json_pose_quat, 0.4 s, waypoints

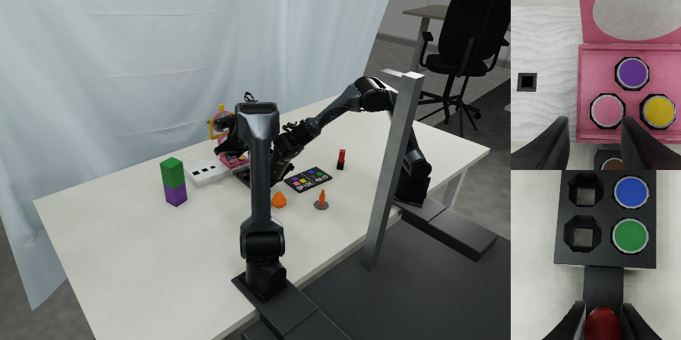R 298 46 28, 46 -1 -89, -2 -100 0, 20. L 449 76 79, 49 -2 -87, 0 -100 2, 31. Camera -481 634 722, 69 -48 -54, -58 -82 0
{"right": {"position": [0.298, 0.046, 0.028], "rotation": [0.002, 0.972, -0.012, 0.236], "gripper": 0.020}, "left": {"position": [0.449, 0.076, 0.079], "rotation": [0.008, 0.967, 0.000, 0.253], "gripper": 0.031}}

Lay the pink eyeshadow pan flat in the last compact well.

{"right": {"position": [0.300, 0.048, 0.030], "rotation": [-0.004, 0.970, -0.007, 0.243], "gripper": 0.008}, "left": {"position": [0.415, 0.192, 0.130], "rotation": [0.006, 0.966, 0.000, 0.257], "gripper": 0.030}}
